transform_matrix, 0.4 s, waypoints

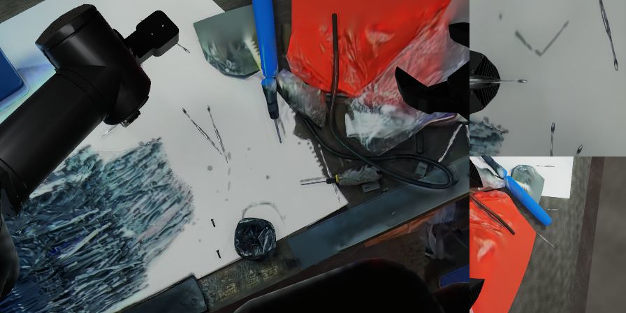R 374 -335 183, 79 21 -57, 27 -96 1, 94. L 503 88 19, -1 0 -100, -95 -32 1, 4. Camera 141 44 1071, 21 -9 -97, -39 -92 0
right matrix: 0.549 0.269 0.791 0.374 0.162 -0.963 0.215 -0.335 0.820 0.010 -0.572 0.183; gripper: 0.094
left matrix: 0.324 -0.946 -0.009 0.503 -0.946 -0.324 0.004 0.088 -0.006 0.007 -1.000 0.019; gripper: 0.004

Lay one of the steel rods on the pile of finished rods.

left matrix: 0.512 -0.859 0.009 0.474 -0.859 -0.512 0.005 0.122 0.000 -0.010 -1.000 0.069; gripper: 0.000
